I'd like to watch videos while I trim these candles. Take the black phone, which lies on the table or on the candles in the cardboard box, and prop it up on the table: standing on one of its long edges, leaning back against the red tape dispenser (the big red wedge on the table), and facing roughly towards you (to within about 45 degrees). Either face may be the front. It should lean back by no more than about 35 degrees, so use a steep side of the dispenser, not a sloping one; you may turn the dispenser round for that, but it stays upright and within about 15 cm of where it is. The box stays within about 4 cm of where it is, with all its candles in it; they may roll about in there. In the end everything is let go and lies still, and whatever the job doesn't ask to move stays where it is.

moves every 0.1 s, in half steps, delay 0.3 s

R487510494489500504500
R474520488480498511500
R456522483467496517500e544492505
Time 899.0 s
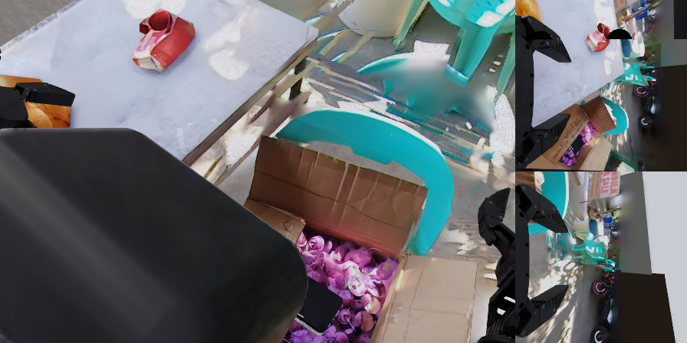C557 R607659341549524584587498450108e525658219 L425668387571559540550499413108e382647279

R445530477456496522500e561488527
R441526477453494519500
R440524479455494519500
R442518479458496522500
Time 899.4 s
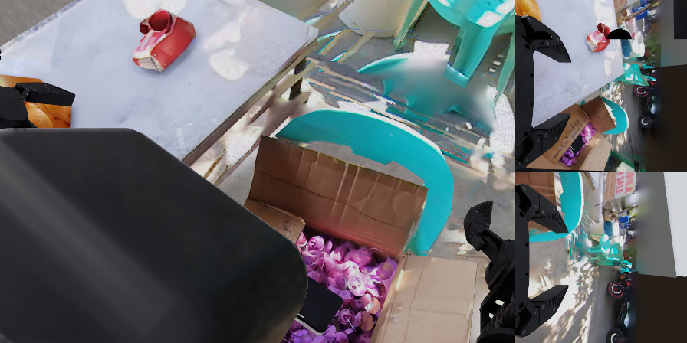C557 R598668336542551575588498452108e530657222 L425668387571559540550499413108e382647279

R464506497476498513500
R462528470463498519500e619444516
R448538456447498526500e622430535
R431546445434496535500e633412542
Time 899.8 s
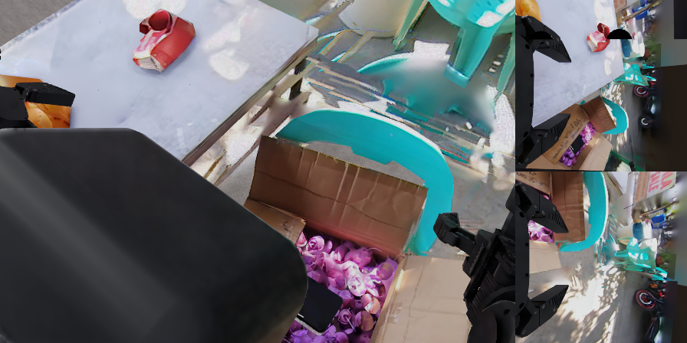C557 R587673334533571562590497456108e541653232 L425668387571559540550499413108e382647279

R423552436423496539500e662376537
R423558420411498541500e671348544
R430576402402510544500e651344555
R444588388398520543500e615354568
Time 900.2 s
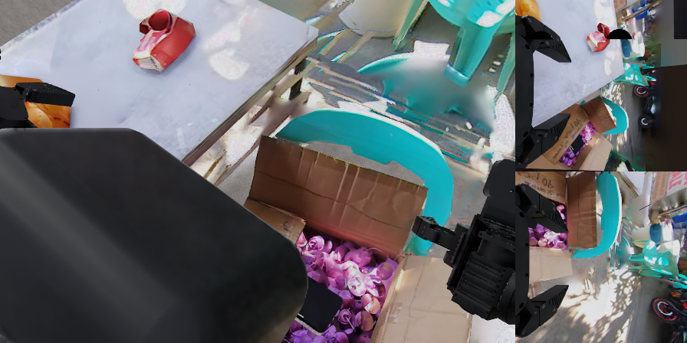C557 R576678335522583551592500461108e555645236 L425668387571559540550499413108e382647279

R467590400416542536500e567402549
R484576433442558526500e527454524
R483556479476554513500
R469542503494550511500
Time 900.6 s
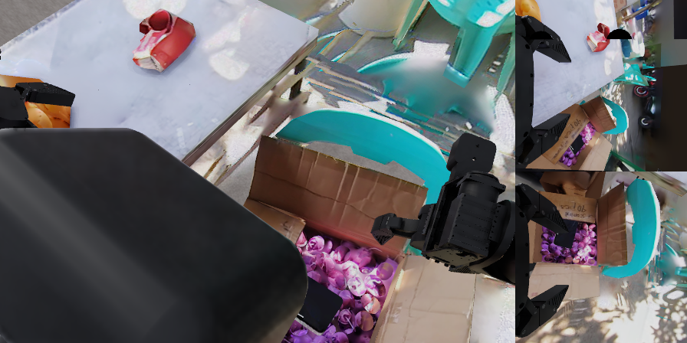C557 R561687327500599516590507457108e569631242 L425668387571559540550499413108e382647279

R461544504496552514500
R463544503496554514500e493516481
R461544504496552514500e497510481
R470542499495550509500
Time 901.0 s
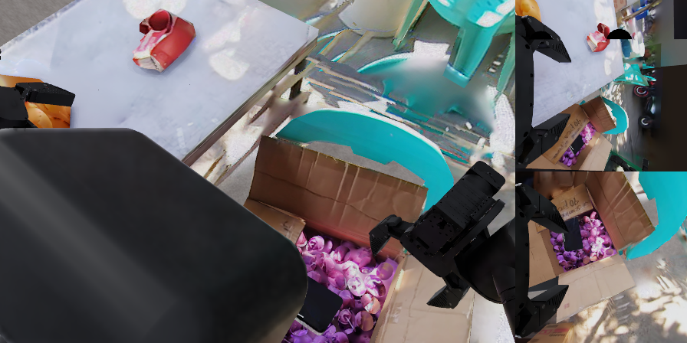C557 R557698323491600500564506424108e570629243 L425668387571559540550499413108e382647279

R465542503496552512500
R459544504498552514500
R461542504496552514500e477524488
R461542504496552514500e479522493
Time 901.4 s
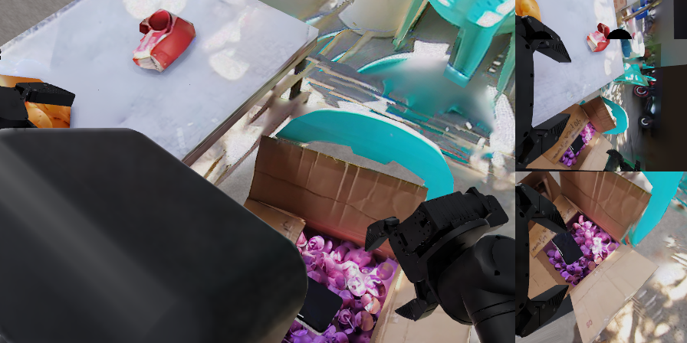C557 R550707325482598503529508405108e568634240 L425668387571559540550499413108e382647279

R457548506496552512500
R446558506496552512500
R434574508496552514500
R426588511496552514500
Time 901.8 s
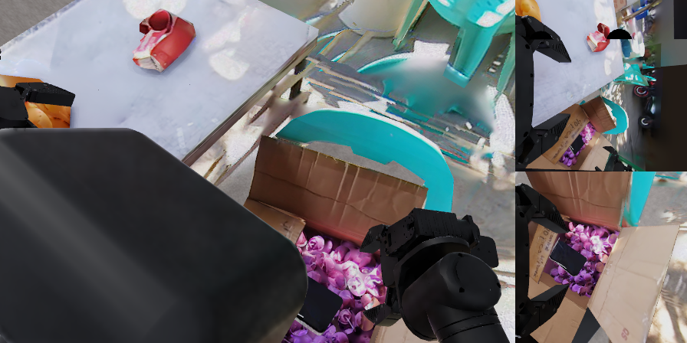C557 R543716327476596510485507401108e560641238 L425668387571559540550499413108e382647279

R430582508496542512500
R438568507497534510500
R461548504497524508500
R469534501497516506500
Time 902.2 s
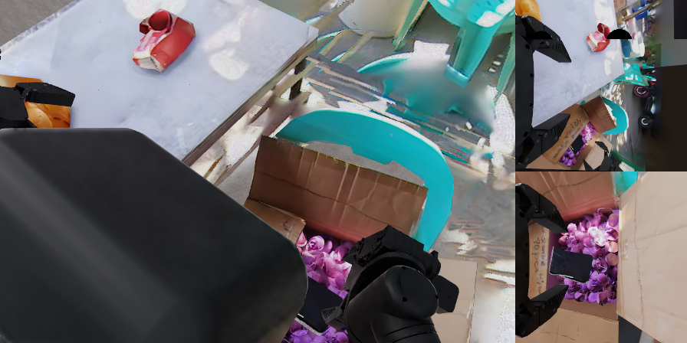C557 R532730330473595517454503411108e549648239 L425668387571559540550499413108e382647279

R488516500498508502500
R492506499e504498503
hold
R504500499
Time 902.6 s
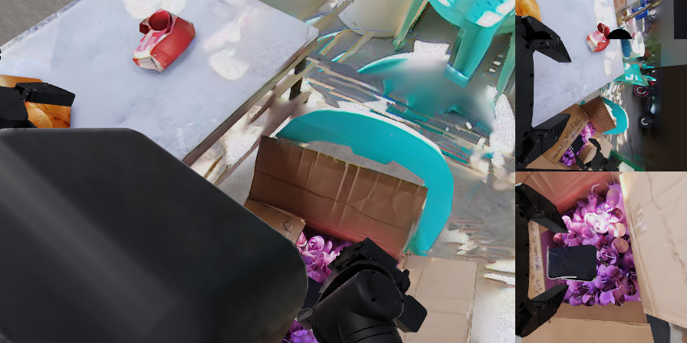C557 R524739331472594520441500420108e541652241 L425668387571559540550499413108e382647279

hold
hold
hold
hold
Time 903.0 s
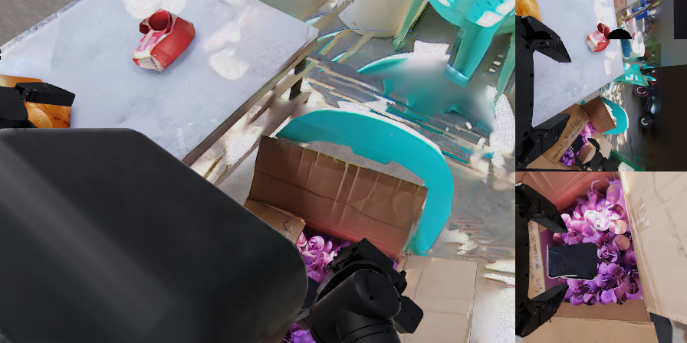C557 R524739331472594520440499420108e541652241 L425668387571559540550499413108e382647279

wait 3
R494508501
R490516502
R480528501500496500500
R475534502
R479532503
R483526504
R490518502e504494513
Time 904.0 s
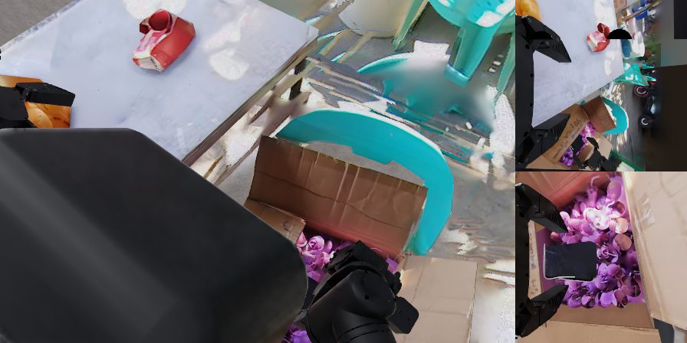C557 R522744332473594520441500419108e539652243 L425668387571559540550499413108e382647279

R491514503e510492512
R502506502500498500460
R502504498500498500460
R502500500500500500460
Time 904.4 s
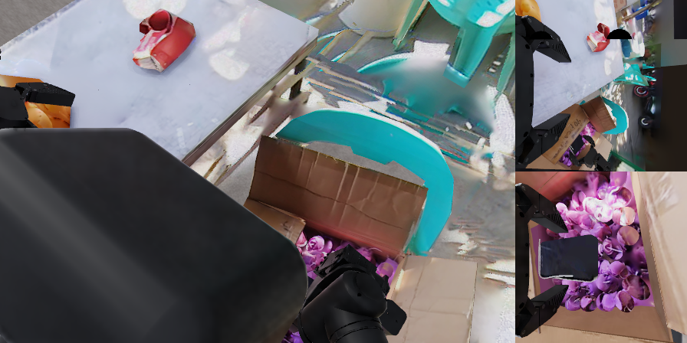C557 R519748332472594520441500419108e538652245 L425668387571559540550499413108e382647279

R500502498500500500460
R500500500500500500460
R500500500500500500460
hold
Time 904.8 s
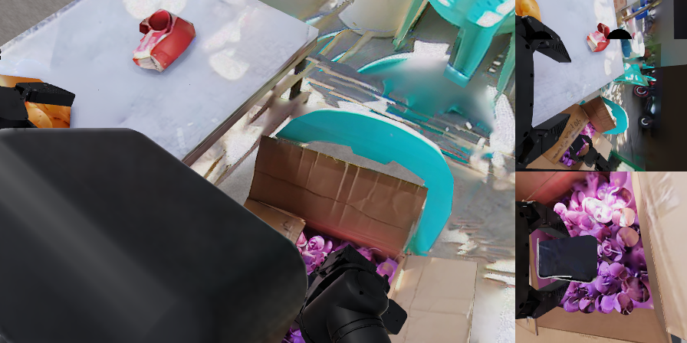C557 R519748332472594520442500419090e539651246 L425668387571559540550499413108e382647279

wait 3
R500494498 L510496498498502500500
R502488498 L521492493
R518488491 L542484488494504497492
R531492482 L553480486493506495492e480488513
R542498478 L559476485495508495488e475486516
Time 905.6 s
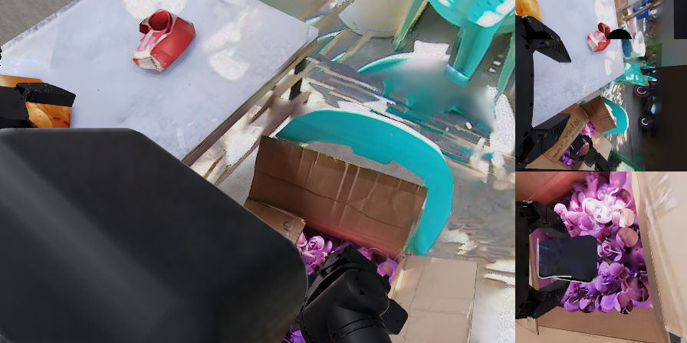C557 R520747332472594520442500419090e540651245 L427668386571559539549498413108e381647280

R539498480 L553482482492506499492
R535498481 L555480482492506497490
R533498485 L557476484495508495493
R516470490 L557476484493508495491
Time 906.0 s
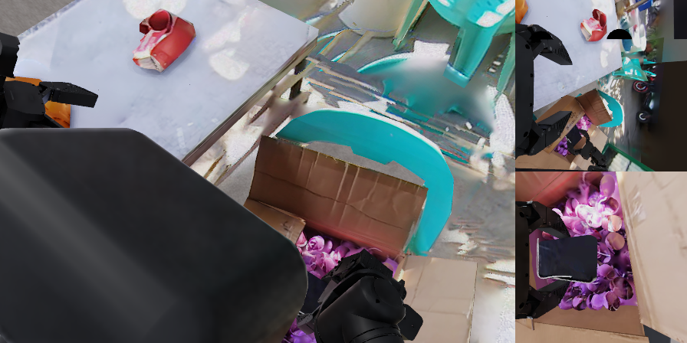C557 R526746329472594520442500419090e543651242 L436664384574559533547492412098e379646283

R505444497 L557476484492506497493e495502536
R497406510504498501490 L559476485494506497490e497502536
R498380512506496499490 L557478484494508497493
R499372536521486495490 L557476484495508495491
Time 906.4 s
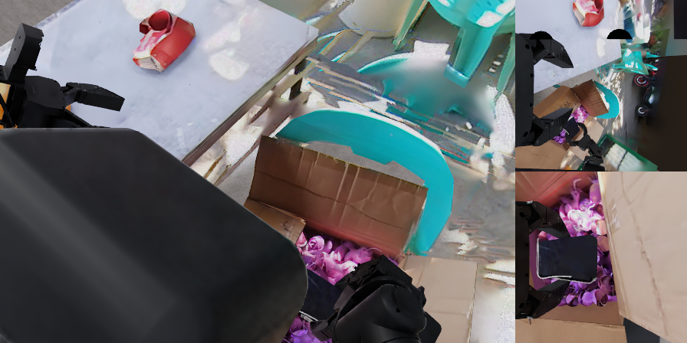C557 R531741326472594519442499419090e548649237 L448660380577559526542484411087e379647289

R496382554534476491490 L557476484495506495494
R491406561540470490490 L557476484493506495491
R492422568544466488490 L557476484493506495493
R492432564544466488490 L557476486495506495490
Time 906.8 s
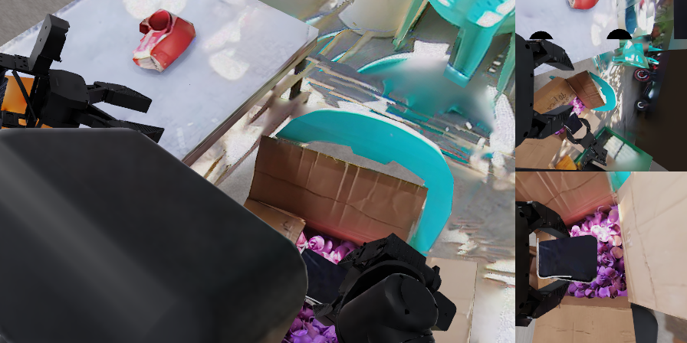C557 R530720330472593526447508415090e553647234 L458656377579558520538479410079e380649296

R492432564544468488490e512492486 L559474485495508495493
R492432564544468488490e511492492 L559478485495508495490e528508553
R490434563544468490490 L559482485495506495493
R495436562542468490490 L558492489494504497490
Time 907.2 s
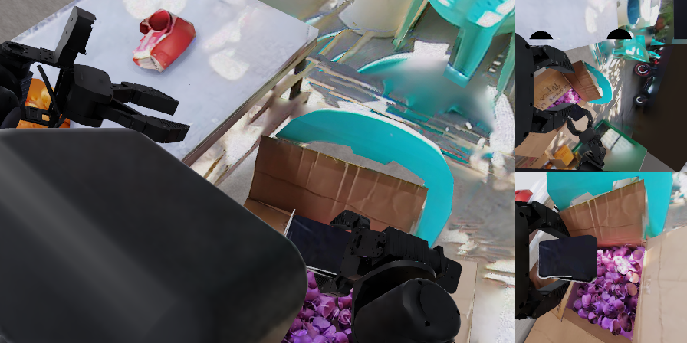C557 R528705343471583547471538412090e558644230 L469652374581557514534473410069e384651306

R498432566542468488490 L557498495494504499492e497486548
R496432566542468488490 L553506500494502499495e508494538
R494434564542468488490 L553512500
R494434564542468488490 L553522496
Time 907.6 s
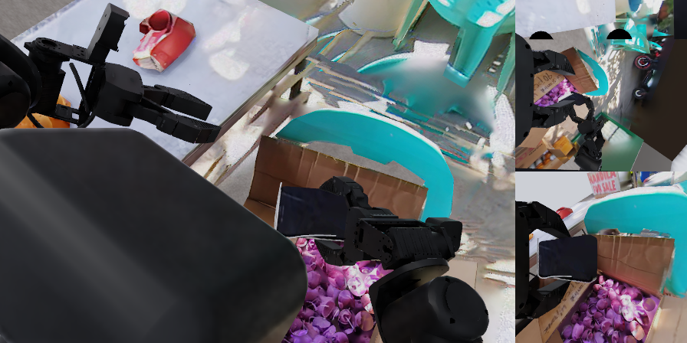C557 R525691355462568563494566425090e561641231 L482649370583554508529468410059e388652314

R492434566544468488490 L553530498498502498500
R493444558536474489490 L543530498e491494507
R495456546528480492490 L533528499e484488512
R495464532519486495490 L518524501
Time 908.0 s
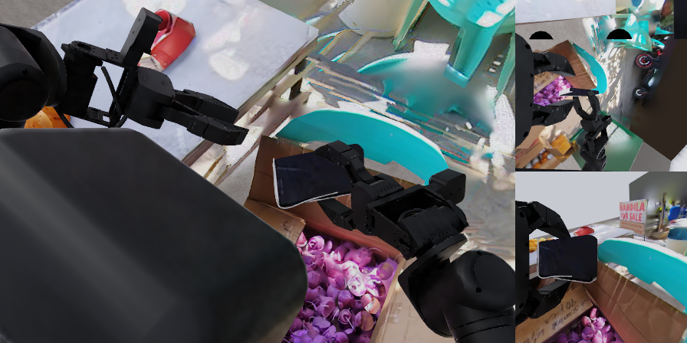C557 R523676370449547572518588455090e566636239 L493653370584554507528466410055e391652319

R497476522513490496490 L512518498
R496486514508494499490 L506508501
R497492506 L502504500e491492509
R498496502 Le489492508
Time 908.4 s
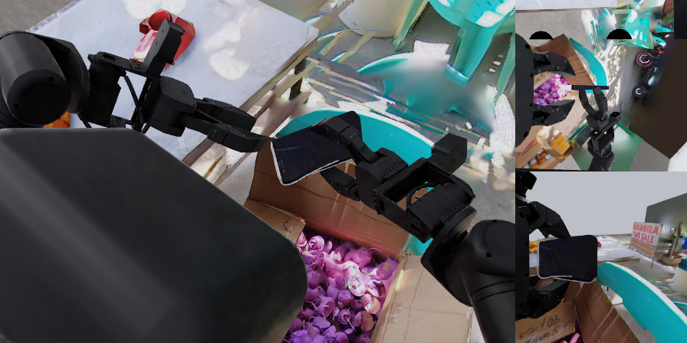C557 R522670376443539573526592471091e567632246 L498657370584553506528466410055e390651320

R496496501 L498504500
R496496501
R496494501
R496494501
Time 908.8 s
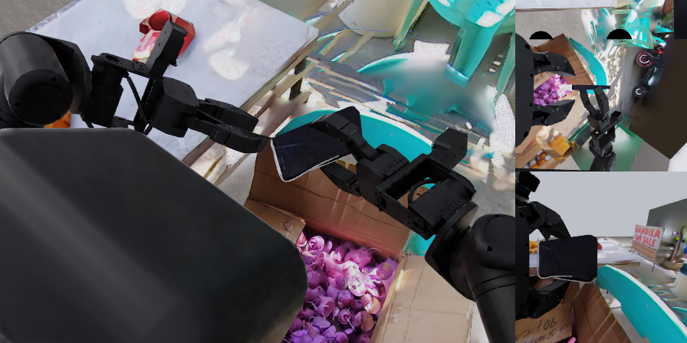C557 R522670377443538573526592472091e567632248 L499657370584554506528466410055e389650321

R498496502
R498496502
R498496502
R498496502
R498496502
R498496502
R496494501
R496494501
R498496502
hold
R498496502
R496496501
R496496501
R496496501
R498496502
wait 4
L512508502
L524516502
L538524502
L548528503e509496522
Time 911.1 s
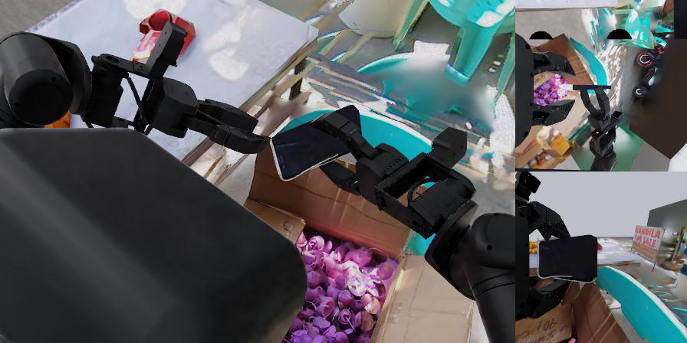C557 R522669377442538572526593473091e567632248 L499658370584554506528466410055e389650321

L544524501e505494523
L533522499
L524514500
L518510503
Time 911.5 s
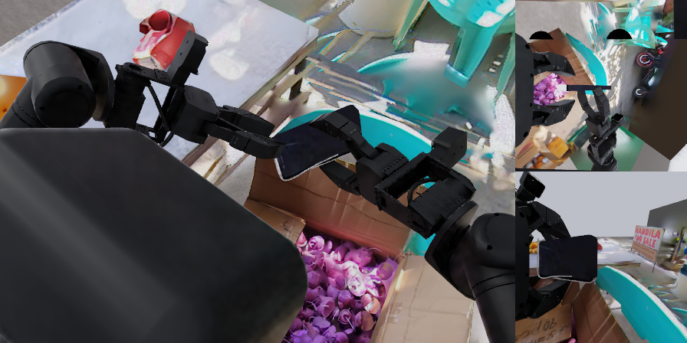C557 R522669377442538572526593473091e567632248 L507663371584554506528466410055e391651323

L510504501500500500460
L504500501500500500460
L502498502500500500460
L502500502500500500472
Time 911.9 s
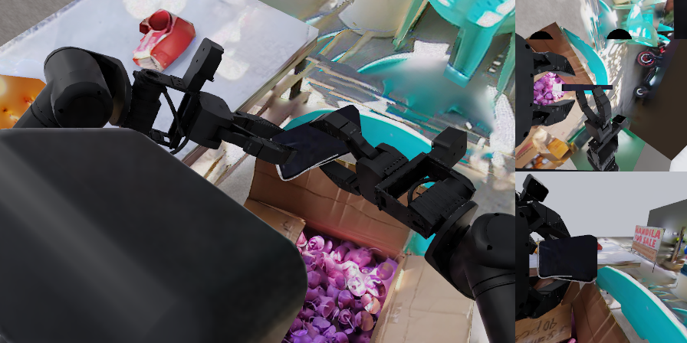C557 R522669377442538572526593473091e567632248 L511666371584554505528465410051e393651325

L502498500500500500484
L502498498500502500485
L500498498500502500485
L501498496500502500485
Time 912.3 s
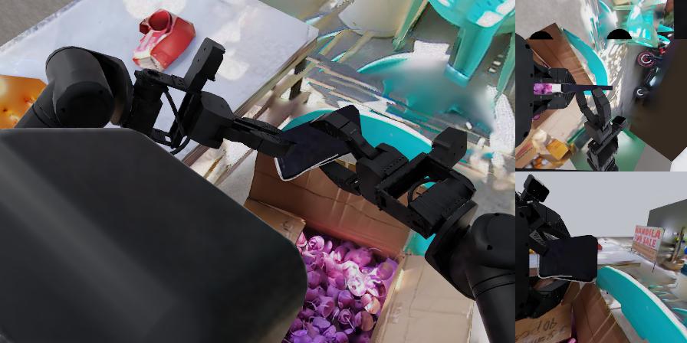C557 R522669377442538572526593473091e567632248 L511666372584554506528466410015e393651325

L501498496
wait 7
R498500500500500500518
R500502500500500500518
R500500500500500500516
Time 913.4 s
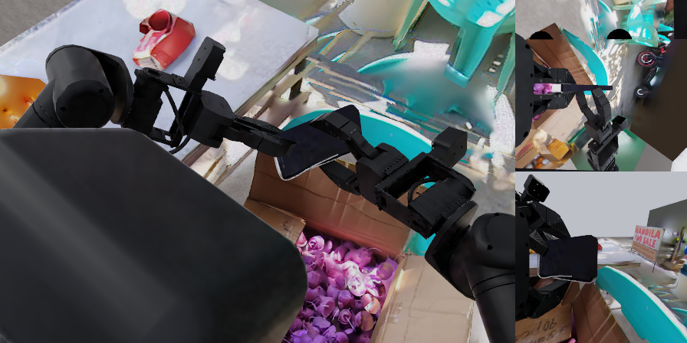C557 R522669377442538573526593473090e567632248 L511666372584554506528466410015e393651325

R502504498498500498508 L501498506
R502504498 L501498506
R504504501 L501498506
R504506501 L501498506
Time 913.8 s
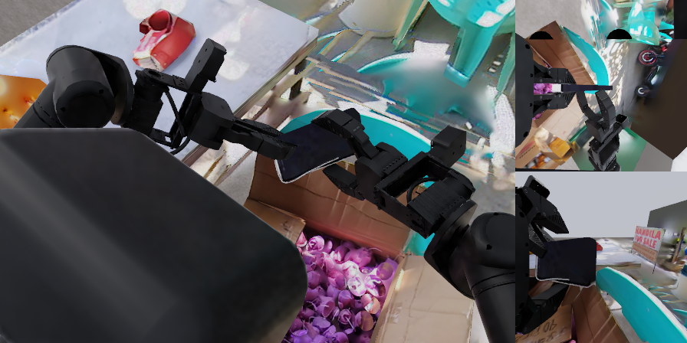C557 R521668377442538572527593473108e567632248 L511666370584555504527465410015e393651325

R504506499 L501498506
R504506499 L499500504
R504508499
R512502490 L477502517
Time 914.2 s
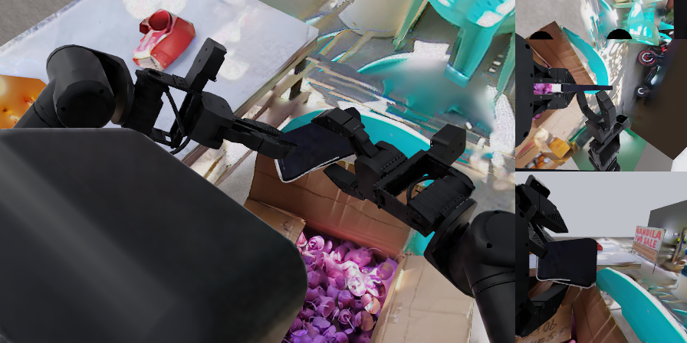C557 R521668377442538572527593473108e567631248 L511666371584554505527466410015e393651325

R519496479 L455504532500498502490
R534490463 L420508561501494506490
R541488454 L398508574501494508490
R546486450 L386510584501494508490
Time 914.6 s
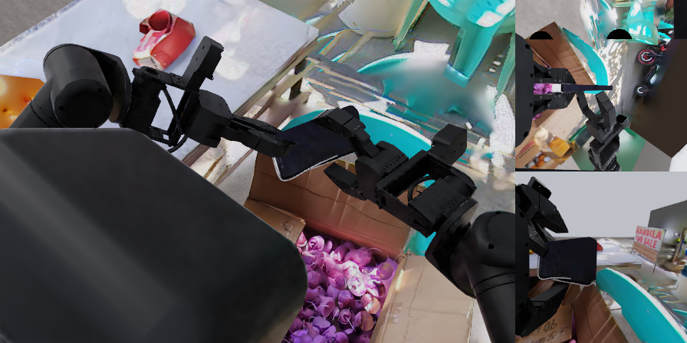C557 R522667376442538572527593473108e568631247 L509666372584554504527465410015e391649326

R544484448 L388510582499494508490
R537488455 L389512580499494510490
R532492464 L387510578501494508490
R522498475 L387510580501494508490
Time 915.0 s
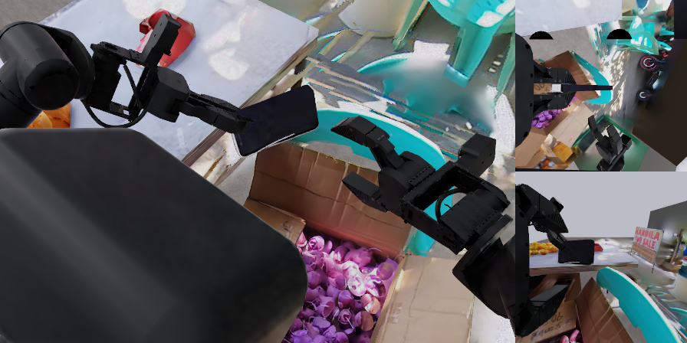C557 R529662368442538572527593473108e572629239 L490667386582557506530467411015e380641328

R517502482e501502482 L387512578499494508490
R510506489e498506490 L389510578499494508490
R505506495 L387510578499494508490
R505508497 L389510580499496508490
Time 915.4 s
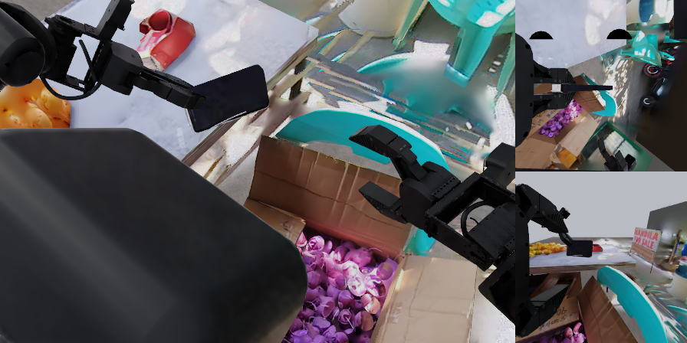C557 R534660362442538572527592473108e575627233 L468668401578562508534468412015e371631330

R505508497 L390512583499496508490
R504508499 L400524588499494506490e512472544
R504508499 L411536594499496506490e528476557
R505508497 L437538583
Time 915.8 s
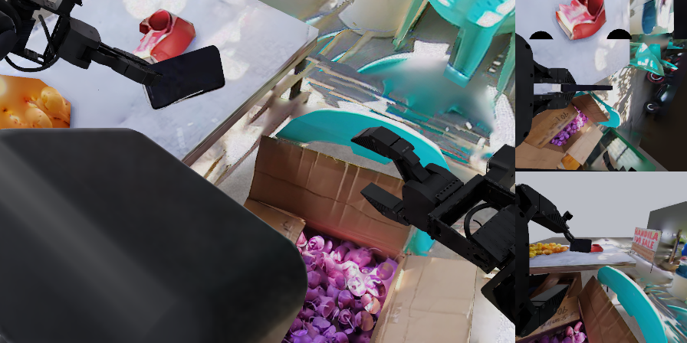C557 R534659361442538572527593473108e575627232 L443670419575566510538470412015e368622336

R505508497 L455534572
R504508499 L472528548
R504508499 L482518536
R505508497 L493506519
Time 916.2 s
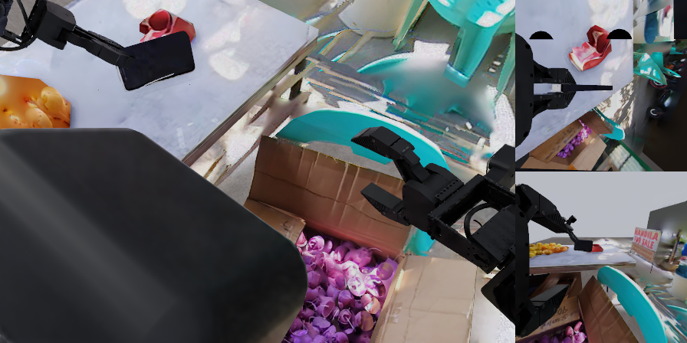C557 R534659361442538572527593473108e575627232 L430677436573568510539471413015e374617346

R505508497 L499500508
R504508499
R504508499
R505508497
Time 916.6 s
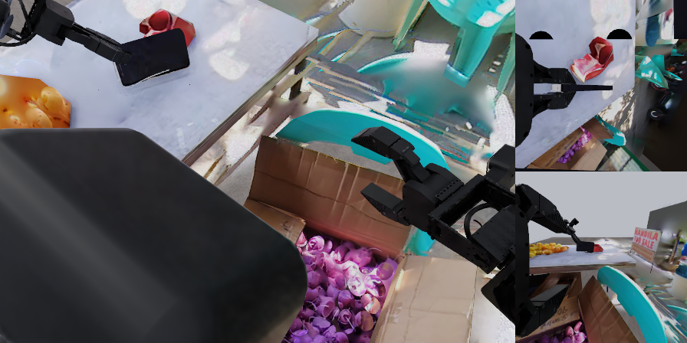C557 R534659361442538572527593473108e575627232 L428679440573568511540471413015e379617352

R502508498
R502508498
R505508497
R505508497
R502508498
R502508498
R505508497
R505508497
R504508499
R504508499
R502508498
R502508498
R505508497
R505508497
R502508498
R502508498
R505508497
R505508497
R504508499
R504508499
R503508496 L498504500
R503508496 L498506500
R504508499 L500510500
R506508499 L500510500
R504508499 L500510500
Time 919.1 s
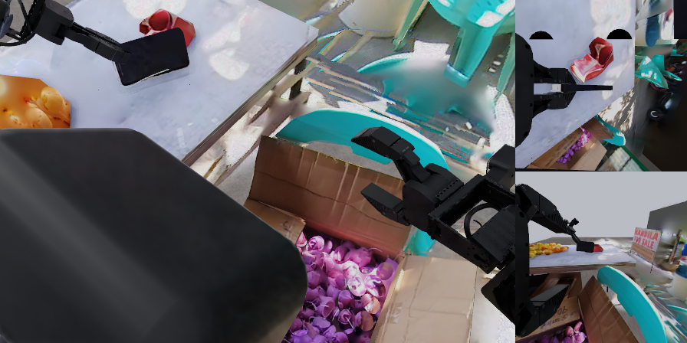C557 R534659361442538572527593473108e575627232 L427679440573568511540471413015e379617352

R504508499 L502508498
R504508499 L502510498
R504508499 L500510498
R504508499 L501510496
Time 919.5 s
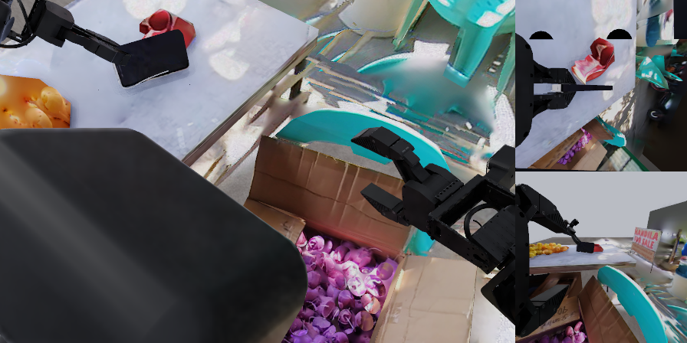C557 R534659361442538572527593473108e574627232 L427681441573568511540471413015e380618352

R504508499 L503510496
R502508498 L503512496
R502504498 L500510498
R500504498 L500512498
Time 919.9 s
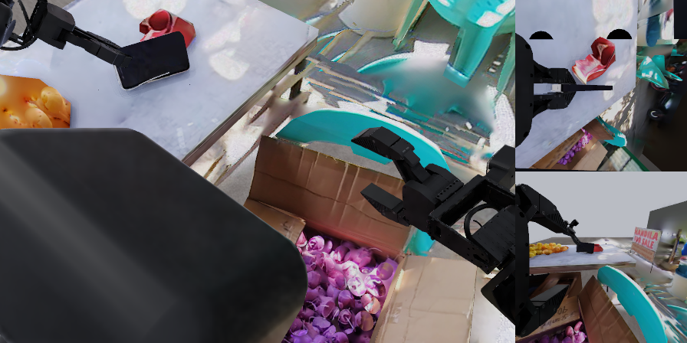C557 R534660361442538572527592473108e574627232 L428682440573568511540470413015e381619352

R500504498 L501512496
R502504498 L503512496
R502504498 L501514496
R500504498 L500500500
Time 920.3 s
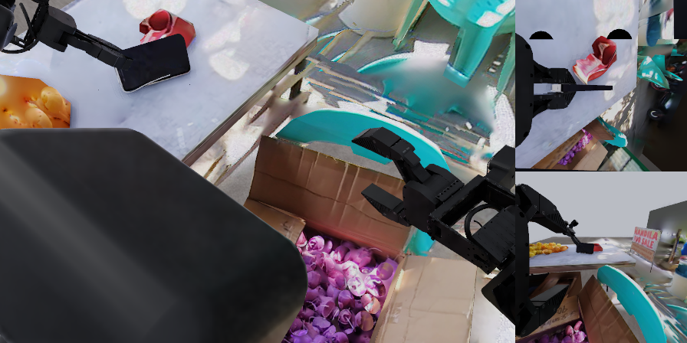C557 R534660361442538572527592473108e574627232 L428683440573568511540471413015e381619352

R500504498 L500500500500500500490
R502504498
R502504498
R502504498 L500502498500500500514
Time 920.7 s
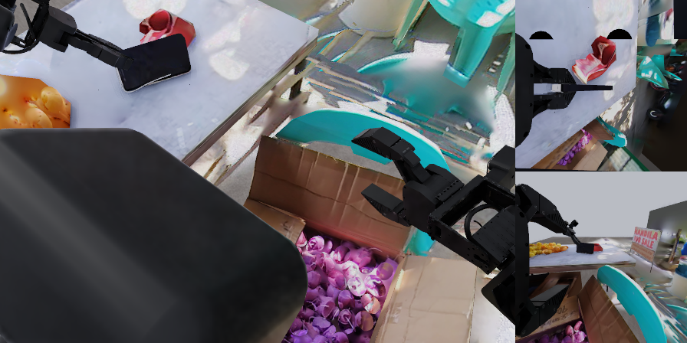C557 R534660361442538572527592473108e574627232 L428683440573567511540471413015e381619352

R500504498 L498502498500500500507
R500504498 L498500500500500500526
R502504498 L498500500500500500521
L490494497500500500515
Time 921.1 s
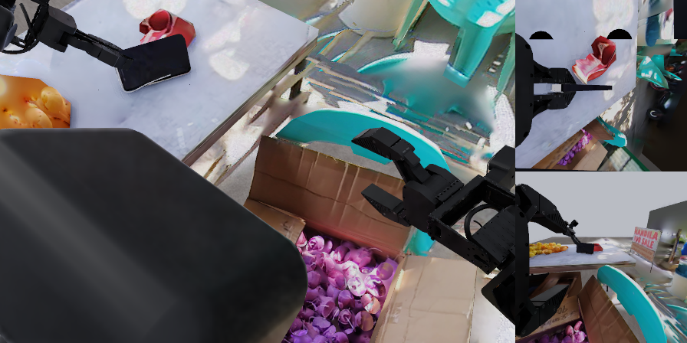C557 R534660361442538572527592473108e574627232 L428683440573567511540471413018e381619352

L483486495500500502506
L463468492
L447454490
L439450491
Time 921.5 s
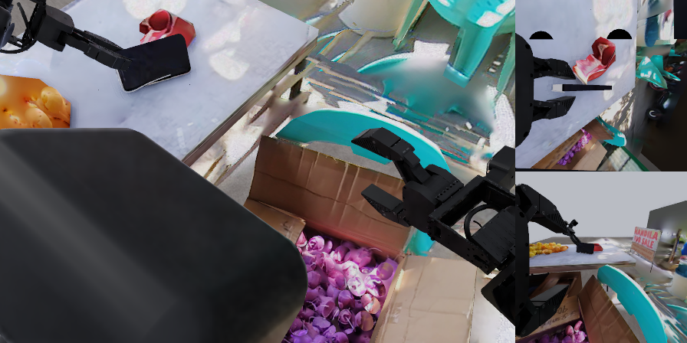C557 R534660361442538572527592473108e574628232 L426682440573567511540471413041e379618351

L441452489
L451460491
L459468492
L471478494
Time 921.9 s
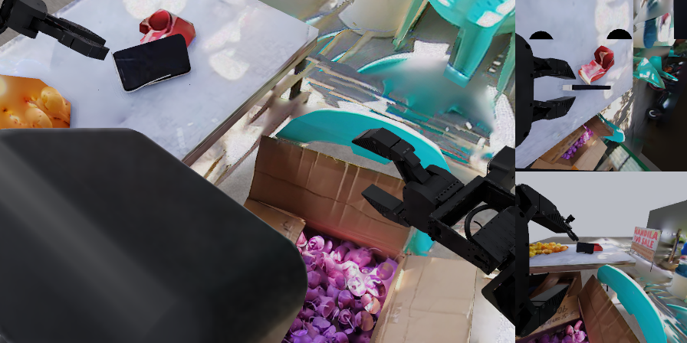C557 R535660361442538572527592473108e574628232 L415671438573567511540471413041e374612349

L478484497
L486494498
L494500499
L498504498
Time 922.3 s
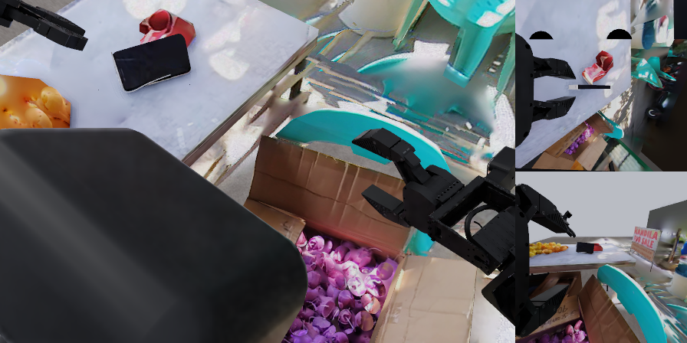C557 R535660361442538572527592473108e574628232 L409665437573567511540471413041e371609348

L498504498
L498504498
L500504498
L500504498
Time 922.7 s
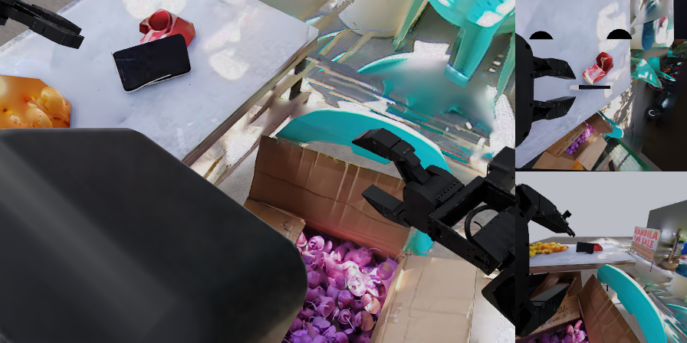C557 R535660361442538572527592473108e574628232 L408665437573567511540471413041e370608348

L500504498
L500504500
L500504500
L498504500
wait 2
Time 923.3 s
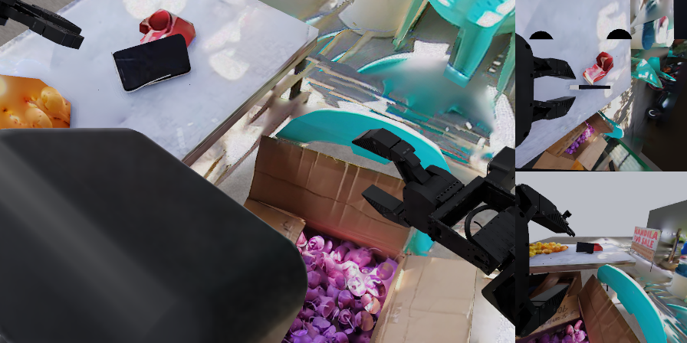C557 R535660361442538572527592473108e574628232 L408665437573567511540471413041e370608348

hold
hold
hold
hold
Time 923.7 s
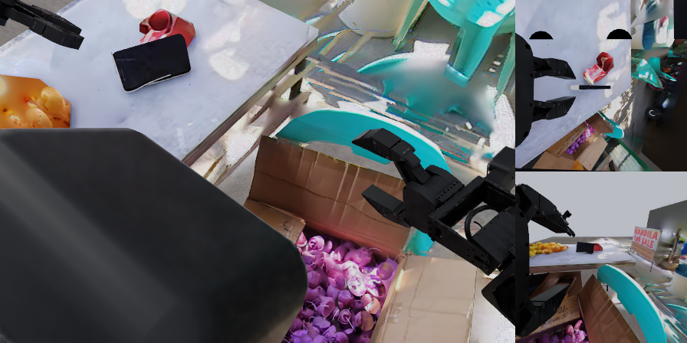C557 R535660361442538572527592473108e574628232 L408665437573567511540471413041e370608348

hold
hold
hold
hold
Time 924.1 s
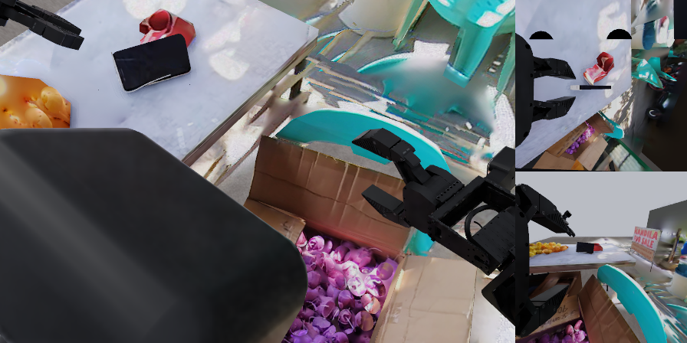C557 R535660361442538572527592473108e574628232 L408665437573567511540471413041e370608348

hold
hold
hold
hold
